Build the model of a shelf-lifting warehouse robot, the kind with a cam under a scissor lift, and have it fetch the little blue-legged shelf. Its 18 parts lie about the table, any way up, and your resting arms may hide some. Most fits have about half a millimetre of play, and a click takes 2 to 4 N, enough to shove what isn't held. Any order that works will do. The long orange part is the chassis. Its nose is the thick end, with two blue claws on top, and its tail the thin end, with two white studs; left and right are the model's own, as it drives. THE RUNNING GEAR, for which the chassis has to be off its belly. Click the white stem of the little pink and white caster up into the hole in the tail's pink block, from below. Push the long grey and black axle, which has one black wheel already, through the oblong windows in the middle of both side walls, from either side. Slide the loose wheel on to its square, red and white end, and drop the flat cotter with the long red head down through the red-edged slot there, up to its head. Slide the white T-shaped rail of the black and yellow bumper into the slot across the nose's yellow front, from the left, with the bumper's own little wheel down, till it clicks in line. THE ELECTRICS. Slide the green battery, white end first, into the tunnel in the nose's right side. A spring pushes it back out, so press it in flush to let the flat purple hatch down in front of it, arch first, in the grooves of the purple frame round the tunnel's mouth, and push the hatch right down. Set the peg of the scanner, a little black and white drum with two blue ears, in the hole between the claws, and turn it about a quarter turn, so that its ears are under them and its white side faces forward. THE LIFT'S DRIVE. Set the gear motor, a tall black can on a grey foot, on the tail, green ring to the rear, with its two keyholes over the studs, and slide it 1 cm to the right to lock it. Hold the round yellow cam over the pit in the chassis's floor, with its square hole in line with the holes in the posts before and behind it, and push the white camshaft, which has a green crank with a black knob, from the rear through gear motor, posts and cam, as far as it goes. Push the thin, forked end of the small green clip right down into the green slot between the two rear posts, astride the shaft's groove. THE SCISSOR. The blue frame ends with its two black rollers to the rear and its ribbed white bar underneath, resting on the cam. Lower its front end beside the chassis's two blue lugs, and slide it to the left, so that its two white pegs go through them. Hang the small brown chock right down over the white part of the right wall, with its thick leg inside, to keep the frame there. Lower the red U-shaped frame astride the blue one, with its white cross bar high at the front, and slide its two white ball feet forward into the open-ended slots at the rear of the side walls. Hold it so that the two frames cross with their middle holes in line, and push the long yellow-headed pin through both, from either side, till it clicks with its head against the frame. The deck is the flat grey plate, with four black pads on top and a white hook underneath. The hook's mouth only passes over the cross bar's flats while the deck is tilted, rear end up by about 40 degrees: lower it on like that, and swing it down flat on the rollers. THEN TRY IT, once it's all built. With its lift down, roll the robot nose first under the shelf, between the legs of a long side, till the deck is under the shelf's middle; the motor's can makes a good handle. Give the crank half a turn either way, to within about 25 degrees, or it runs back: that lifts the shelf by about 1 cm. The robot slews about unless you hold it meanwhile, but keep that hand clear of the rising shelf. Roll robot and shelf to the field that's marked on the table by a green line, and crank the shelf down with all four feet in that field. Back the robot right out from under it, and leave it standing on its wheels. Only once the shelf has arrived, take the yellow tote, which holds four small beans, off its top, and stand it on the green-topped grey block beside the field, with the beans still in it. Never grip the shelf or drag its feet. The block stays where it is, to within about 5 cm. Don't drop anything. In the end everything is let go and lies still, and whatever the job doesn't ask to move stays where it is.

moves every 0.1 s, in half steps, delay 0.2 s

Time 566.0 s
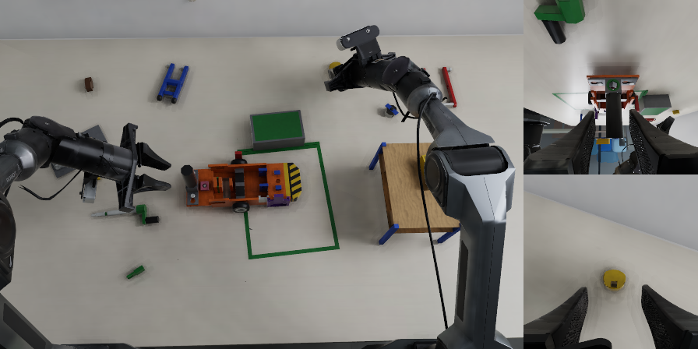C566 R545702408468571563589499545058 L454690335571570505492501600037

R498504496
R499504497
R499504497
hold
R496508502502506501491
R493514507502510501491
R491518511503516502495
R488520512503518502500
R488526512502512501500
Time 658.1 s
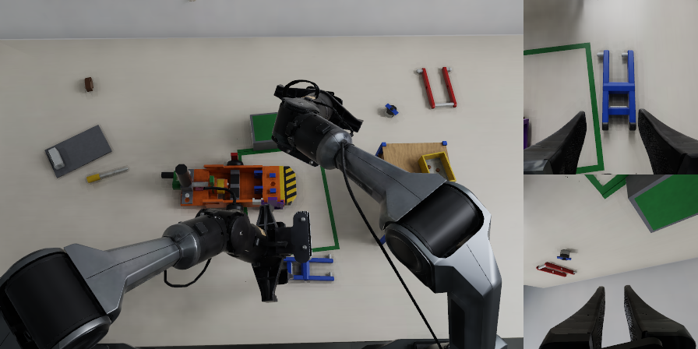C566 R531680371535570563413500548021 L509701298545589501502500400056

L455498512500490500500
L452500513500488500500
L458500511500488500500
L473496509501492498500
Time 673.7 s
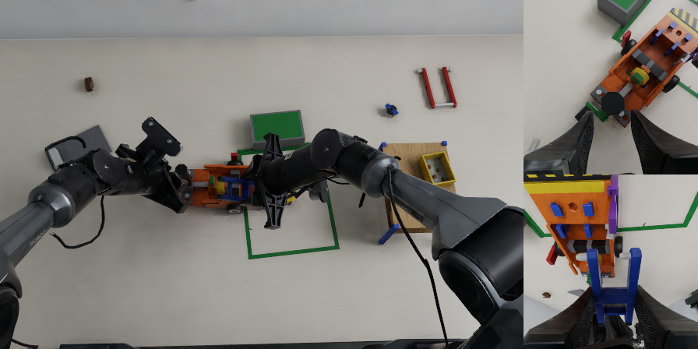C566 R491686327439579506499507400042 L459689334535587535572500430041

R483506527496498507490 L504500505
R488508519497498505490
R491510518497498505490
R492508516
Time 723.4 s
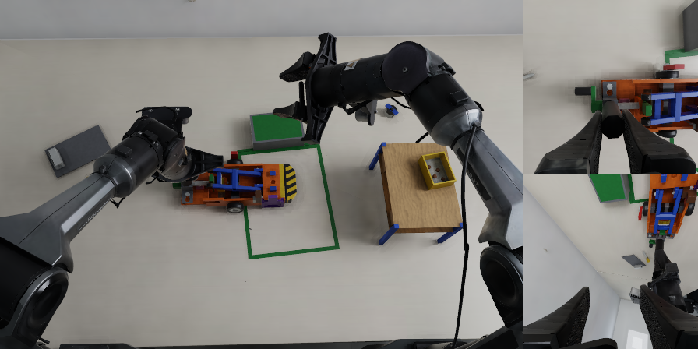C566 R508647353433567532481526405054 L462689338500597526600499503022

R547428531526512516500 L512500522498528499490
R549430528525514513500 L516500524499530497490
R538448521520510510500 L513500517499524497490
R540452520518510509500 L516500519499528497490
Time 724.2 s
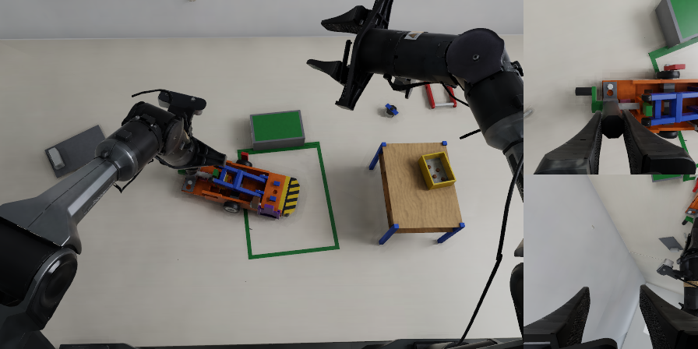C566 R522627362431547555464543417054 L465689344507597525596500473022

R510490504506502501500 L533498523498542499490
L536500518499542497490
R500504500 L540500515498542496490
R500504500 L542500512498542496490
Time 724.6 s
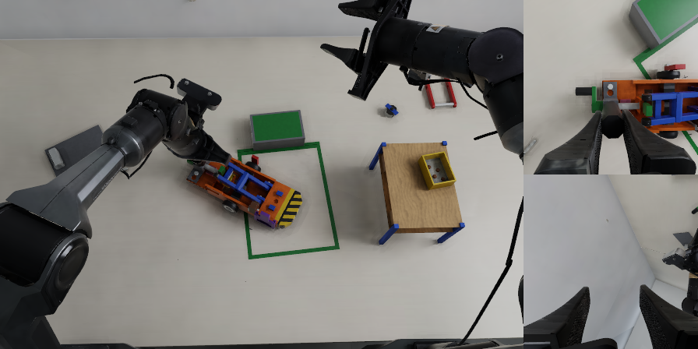C566 R525622363432542560460547421054 L469689349512597523587501451022

R500504500 L545500507497542498490
R500504500 L551498501498542499490
R500504500 L554498496498542499490
L563498482499542497490
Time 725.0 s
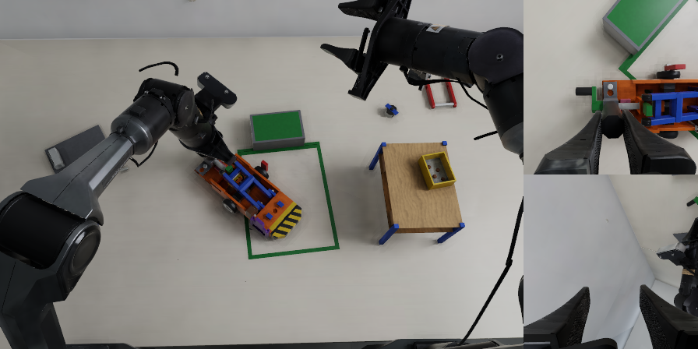C566 R525622363432542560460548422054 L474689352517597519574501432022

L571500469498544496490
L574500449498534496490
L573498435496526495490
L551500433495502497490
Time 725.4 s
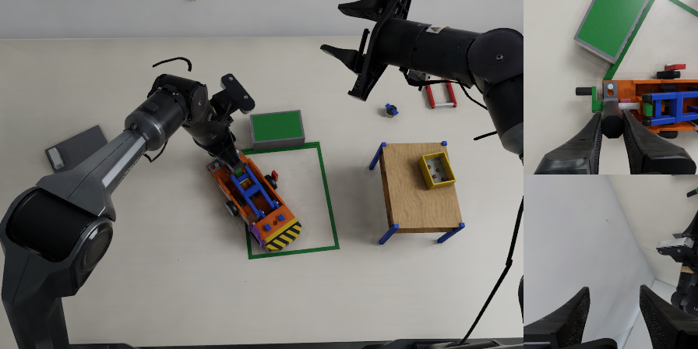C566 R525622363432542560460548421054 L482689350520597516557502418022

L527498437496482495490
L518498452498480496490
L517498466499486497490
L528498482499508497490
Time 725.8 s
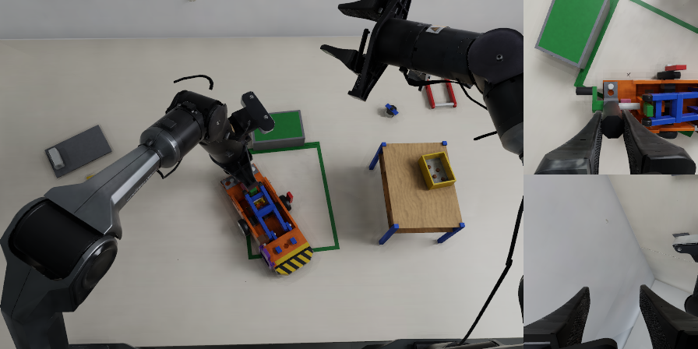C566 R525622363432542560460548421054 L489689341521597514555500416022

L536500492499526497490
L542498497499538497490
L546498498499542497490
L548498494497544498490
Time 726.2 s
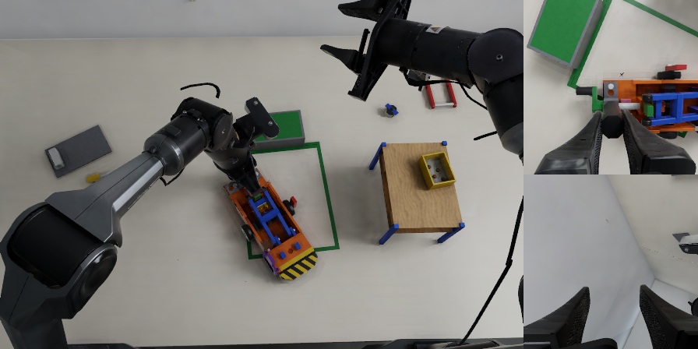C566 R525622363432542560460548421054 L491689340521597514551501414022

L546498493497542498490
L537498490497530498490
L535498489497526498490
L533498488497524498490
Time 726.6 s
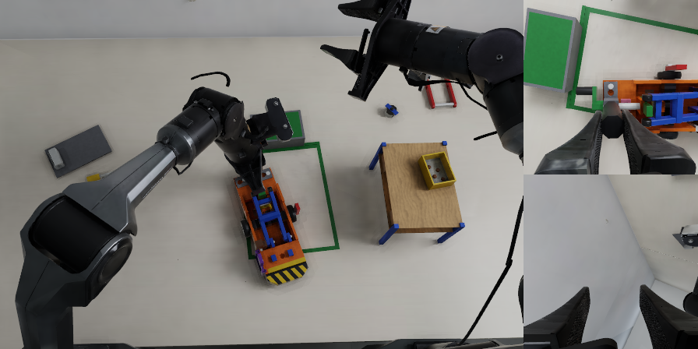C566 R525622363432542560460548421054 L496689341523597509531501405022

L532498489498526496490
L533498488496526495490
L533498488496526495490
L530498486495520497490
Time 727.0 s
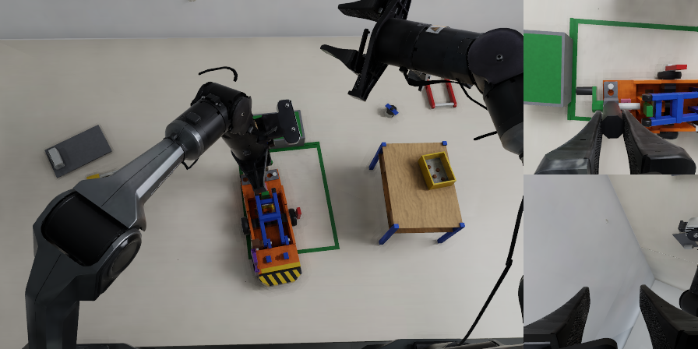C566 R525622363432542560460548421054 L499689341524597506519501402022

L526498485497516498490
L524498484497514498490
L521498485497510498490
L518498486495508497490
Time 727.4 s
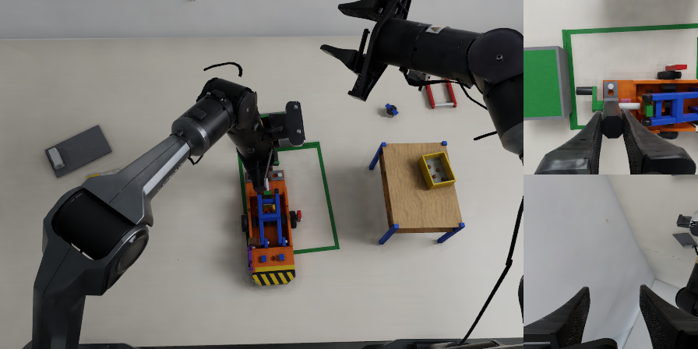C566 R525622363432542560460548421054 L501689342525597503509501400022

L518498486495504497490
L516498486496504495490
L516498486
L515498488
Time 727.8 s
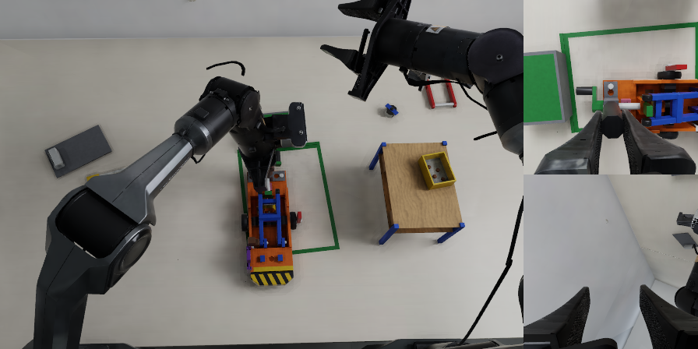C566 R525622363432542560460548421054 L502689341525597502506501400022

L512498488
L509498494
L504500498
hold
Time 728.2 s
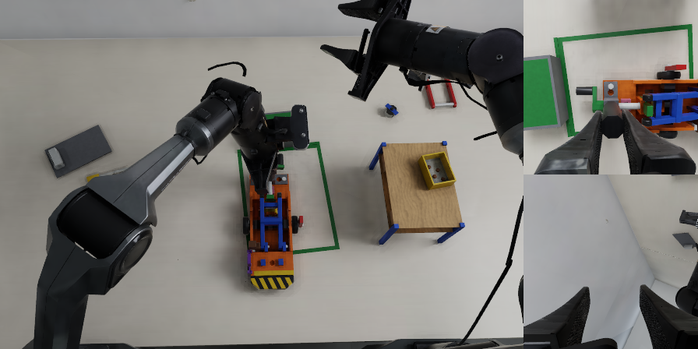C566 R525622363432542560460548421054 L503689340526597500503500400022

hold
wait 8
R508510510504500493500
R516520519508498486500
R528534531513496475500
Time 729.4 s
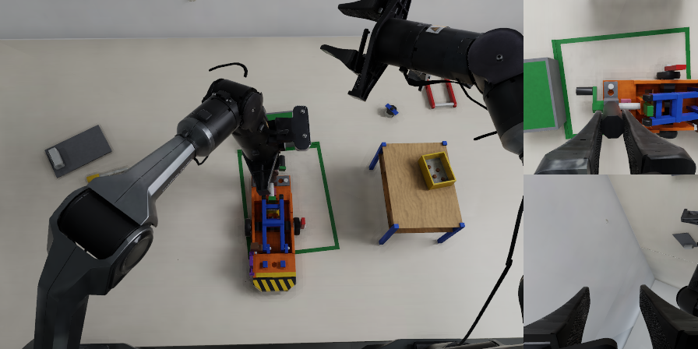C566 R525622363432542560461548421054 L504689339526597500504499400022

R537544539517496468500
R543548545521494462500
R548548548524492458500
R550548548523490455500
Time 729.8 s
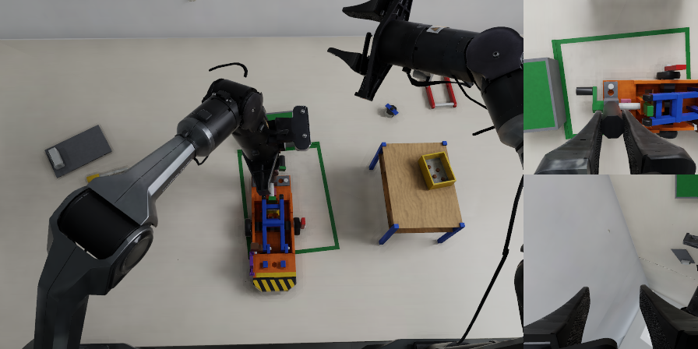C566 R529628367435546561468556423054 L504689339526597500504499400022

R553548547522490453500
R554548545522488453508
R555550544522486453508
R555550541520486453508
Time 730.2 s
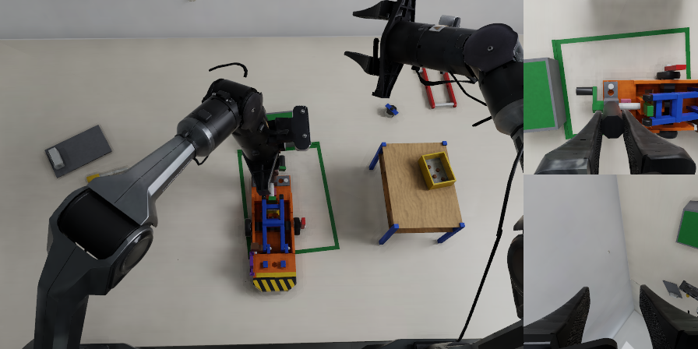C566 R537637374443553562486569429056 L504689339526596500504499400022

R556550539520484453500
R557548537518484455506
R560548537517482454500
R561548535517482454506
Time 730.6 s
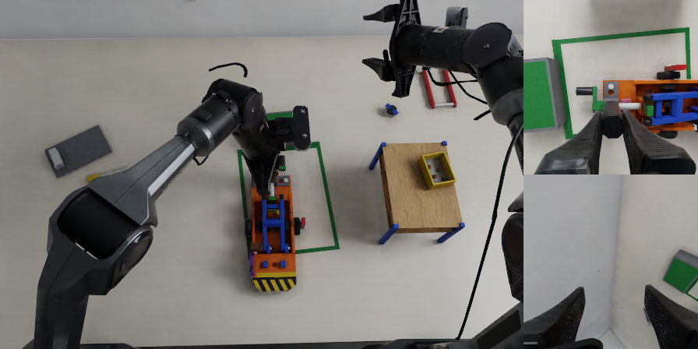C566 R546647380451560563509575435065 L504689339526596500504499400022

R561548535515480453500
R560548532515480453506
R561548531513478452505
R563548527512478454506
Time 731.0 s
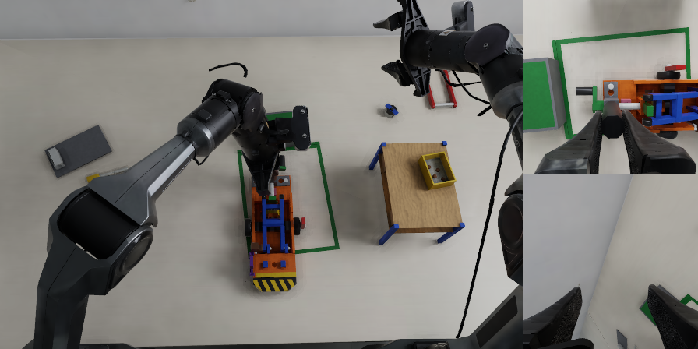C566 R555657385459567562533574442072 L504689339526596500504499400022

R563548527512476454500
R564548526511476455500
R562548525510476454500
R565548521510474454500
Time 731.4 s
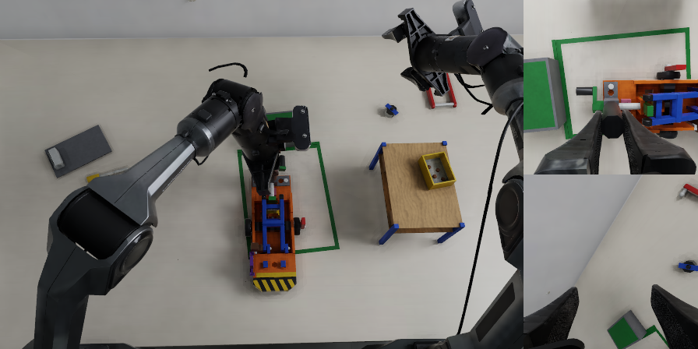C566 R564666388467572561556567451079 L504689339526596500504499400022

R563548520508474453500
R566548519507472455500
R564546518506472457500
R566546515504470455500
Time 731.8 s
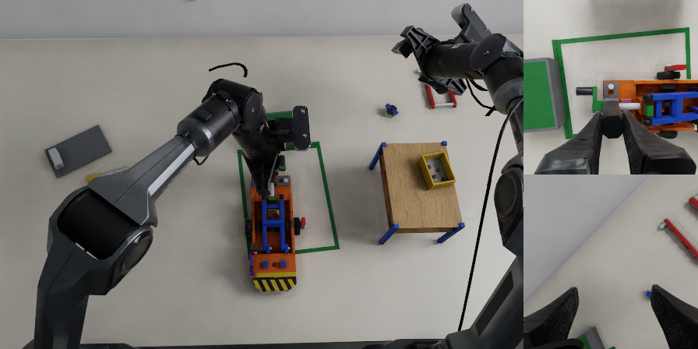C566 R574676391475577559575554461079 L504689339526596500504499400022

R565546512504470455500
R565546512503470457500
R564546511503470457500
R562544510502470459500
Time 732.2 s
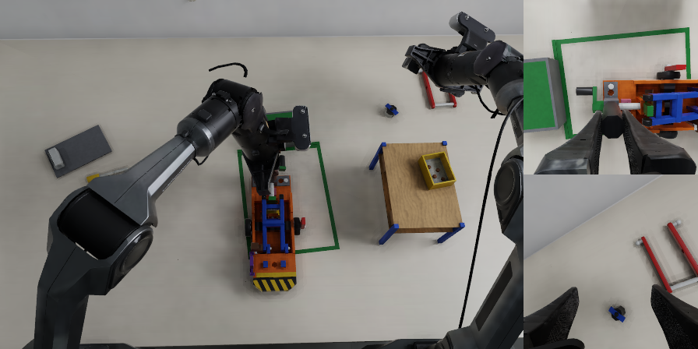C566 R584686392483581555590536475079 L504689339526596500504499400022

R559538508500472462500
R547526508500476469500
R538520507501480475500
R532514506501482479500
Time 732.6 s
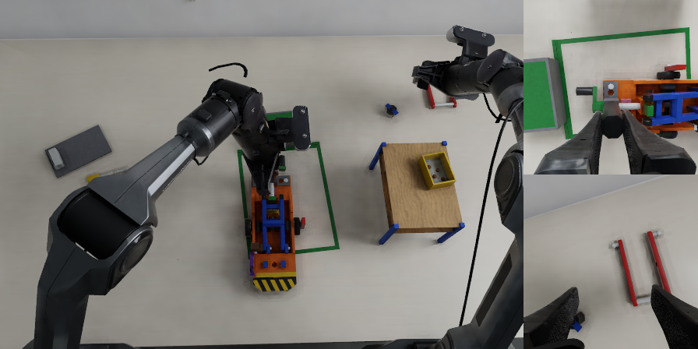C566 R593695392490585552598518489079 L504689339526596500504499400022

R529512506502484482500
R526508507502488482500
R519502507501492487500
R516500508503492488500
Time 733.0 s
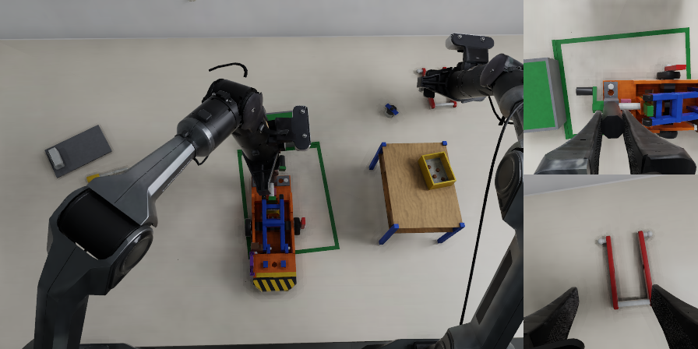C566 R597699392493586550600510498079 L504689339526596500504499400022

R516500508503492488500
R519502507503490488500
R520504505503490488500
R517502506502492489500
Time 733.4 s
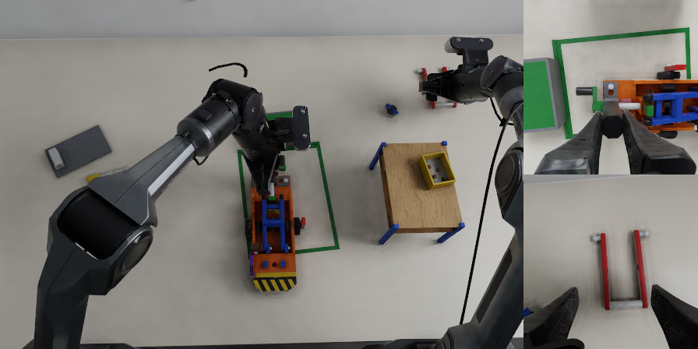C566 R599701392495587550600505502079 L504689339526596500504499400022

R512496507503496492500
R507494507501498494500
R506492509503498495500
R505490508
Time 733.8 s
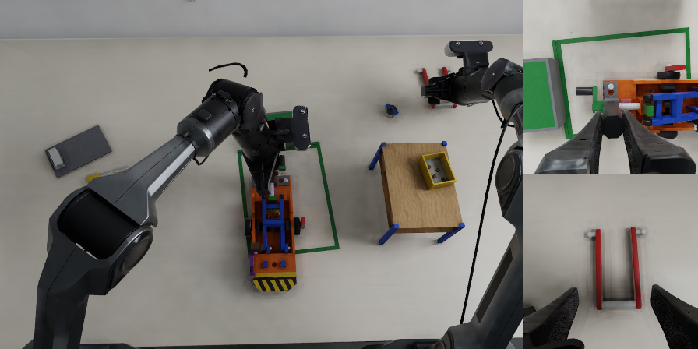C566 R601702391496587549600502505079 L504689339526596500504499400022

R505490508
R503492507
R502494504
R501496503
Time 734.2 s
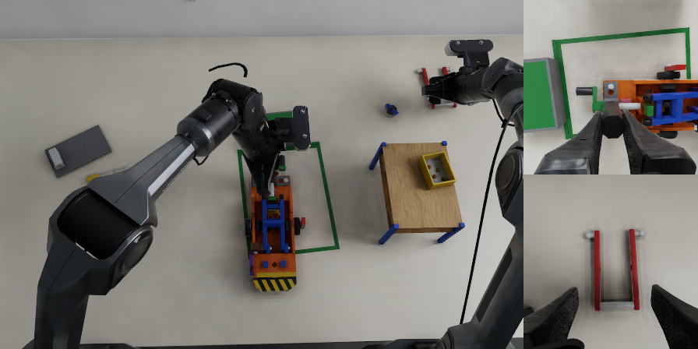C566 R601702392496587549600501506079 L504689339526596500504499400022

hold
hold
R499510509498498503495
R500520514497498505495
R499524513494498506500
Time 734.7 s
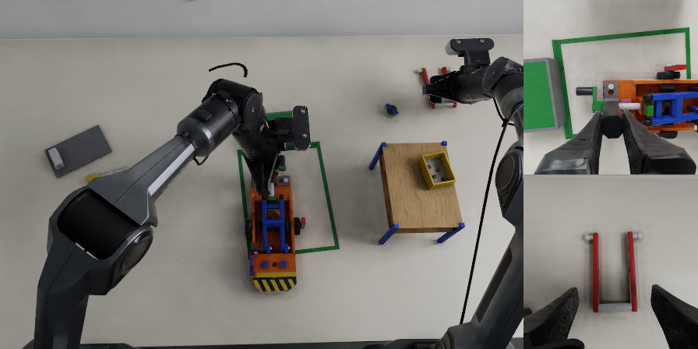C566 R602701393497586550600500506078 L504689339526596500504499400022

R497528505494500506500
R495526504495500504500
R495524504
R494522506
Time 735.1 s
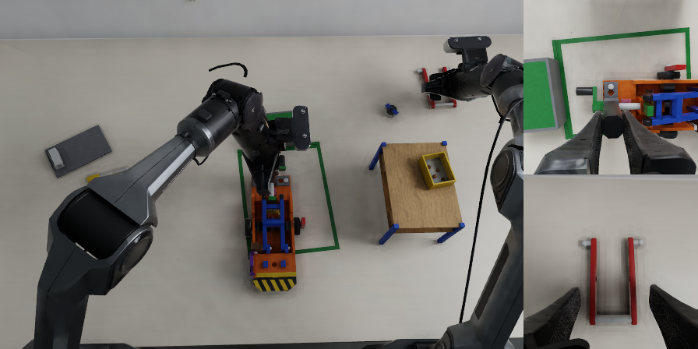C566 R602704395496587550600500507075 L504689339526596500504499400022

R492518505
R494516506
R494516506
R493512503
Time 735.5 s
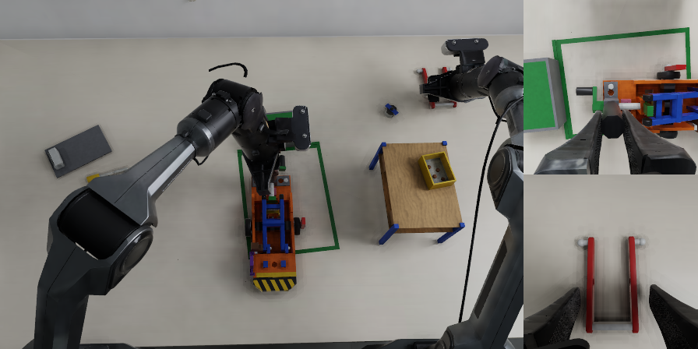C566 R602707396496587549600501507075 L504689339526596500504499400022

R494510499
R494506499498502503460
R494506499498502503460
R494506499498502503460
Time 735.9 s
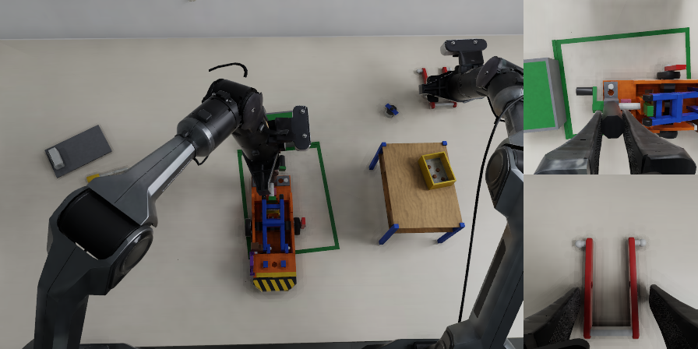C566 R602708397496587549600501507068 L504689339526596500504499400022

R494506499498500503460
R494504499498500503460
R493504496498500503460
R495506497
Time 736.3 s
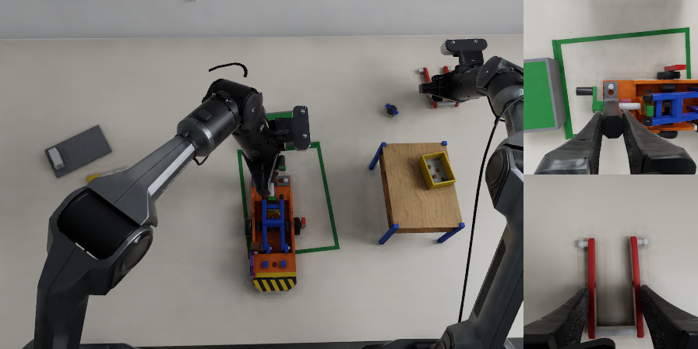C566 R602708397496587549600501507055 L504689339526596500504499400022

R495504497
R495504497
R498504496
R498504496
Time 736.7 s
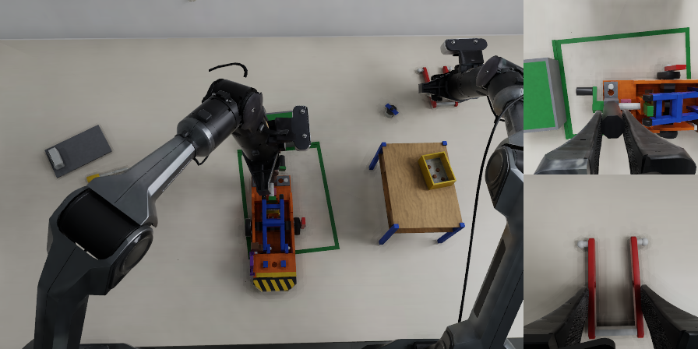C566 R602708397495587549600502507055 L504689339526596500504499400022

R498504496
R498504496
R498504496
R499504497
R499504497
R499504497
R499504497
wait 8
R500494500
R499486502
R498468503500504500490
R498448503500508500490
R496440502499520502490
R499434506499532502490
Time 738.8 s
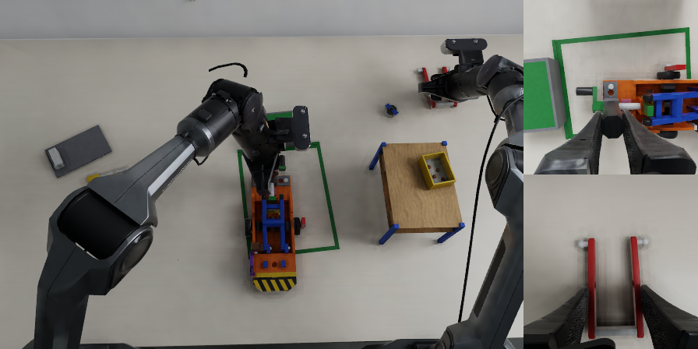C566 R601708397494588548600504505055 L504689339526596500504499400022

R504436512502542501490
R508438514503546499490
R512444515504546498490
R514450516505546496490
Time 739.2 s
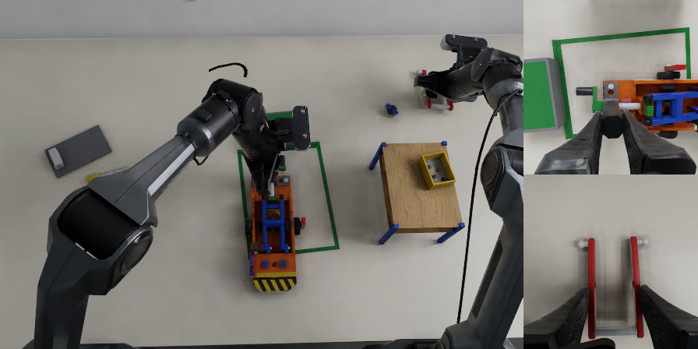C566 R599705394498592540599507488055 L504689339526596500504499400022

R517454515508546495490
R517460515509546494490
R519466514510548492490
R519468514510548492490
